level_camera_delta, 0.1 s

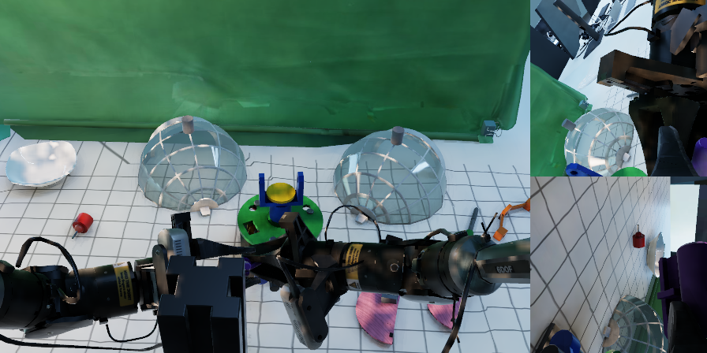R -10 567 506, -85 35 40, -31 -94 16, 19. L -22 524 458, 93 14 34, 15 72 -68, 28. Camera 718, 0 64 77, 100 0 0

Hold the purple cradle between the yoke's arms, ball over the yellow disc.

R500500500500500500493 L500500500500500500475
